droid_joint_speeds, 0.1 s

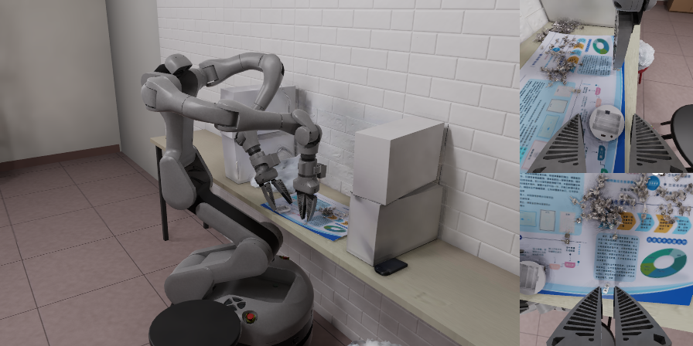R joints -4 -13 -93 -62 24 -72 58, 573 -84 35, 0 0 -100, 90 -43 0, 20. L joints -25 13 158 -135 -125 -42 45, 448 5 34, 58 -28 -77, -43 -90 0, 86. Camera 948 -1674 811, -32 88 -34, 94 34 0

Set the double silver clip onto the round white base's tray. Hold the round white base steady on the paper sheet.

[0.18, 0.07, -0.38, 0.12, 0.71, 0.13, -0.36, 0.83, 0.03, -0.01, 0.01, 0.02, 0.01, -0.01, 0.00, 0.27]
